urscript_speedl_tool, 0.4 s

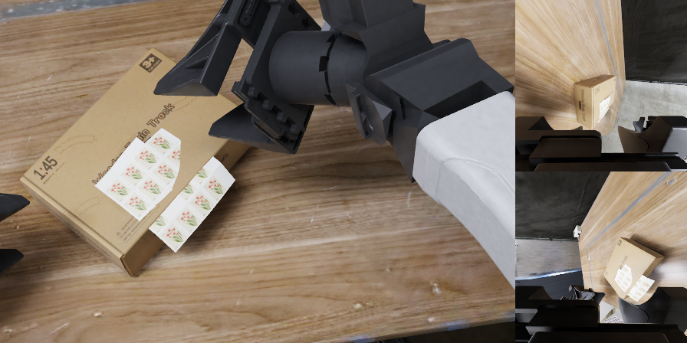R -58 581 319, -74 56 37, 56 82 -10, 71. L -232 677 242, 52 49 70, 27 -87 40, 71. Camera 801, -1 91 41, 100 1 0

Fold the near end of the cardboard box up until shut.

speedl(in_tool([0.000, 0.000, -0.002, 0.00, 0.00, 0.00]), a=5) # right
rq_move(8) # right
speedl(in_tool([-0.001, 0.000, 0.000, -0.01, 0.00, 0.00]), a=5) # left
rq_move(9) # left
